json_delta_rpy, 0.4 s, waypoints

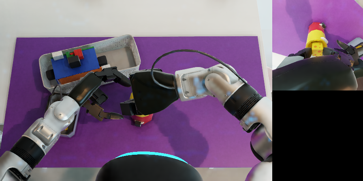R 285 27 128, 21 18 -96, -58 81 2, 22, tips -30 69 134, -29 99 126, -56 41 57. L 290 68 99, -14 -94 -32, 99 -13 -4, 70, tips 10 43 133, 9 124 137, 44 42 57. Camera 13 6 855, 37 4 -93, 8 -100 -1

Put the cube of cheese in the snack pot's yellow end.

{"right": {"position": {"x": -1.2, "y": -0.5, "z": -4.2}, "rotation": {"roll": -0.4, "pitch": 0.5, "yaw": 0.2}, "grip": 0.37, "thumb": {"thumb_x": -0.3, "thumb_y": -2.8, "thumb_z": 0.6}, "index": {"index_x": -0.5, "index_y": 1.4, "index_z": 0.3}}, "left": {"position": {"x": 0.4, "y": -0.6, "z": 0.3}, "rotation": {"roll": -0.2, "pitch": 0.0, "yaw": 0.0}, "grip": 0.79, "thumb": {"thumb_x": -0.3, "thumb_y": 0.8, "thumb_z": 0.0}, "index": {"index_x": -0.1, "index_y": -0.9, "index_z": 0.0}, "middle": {"middle_x": 0.0, "middle_y": 0.0, "middle_z": -0.1}}}
